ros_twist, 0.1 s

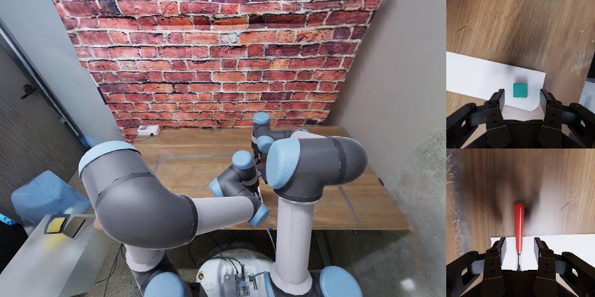R 626 -117 65, -1 0 -100, -100 0 1, 38. L 392 -72 84, 6 -24 -97, -97 -26 0, 49. Camera -92 64 895, 70 0 -71, -3 -100 -3

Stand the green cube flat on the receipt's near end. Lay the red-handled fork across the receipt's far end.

right_twist: {linear: {x: 0.000, y: 0.000, z: -0.004}, angular: {x: 0.00, y: 0.00, z: 0.00}}
right_gripper: {position: 0.038}
left_twist: {linear: {x: -0.001, y: 0.001, z: -0.006}, angular: {x: 0.00, y: 0.00, z: 0.00}}
left_gripper: {position: 0.049}
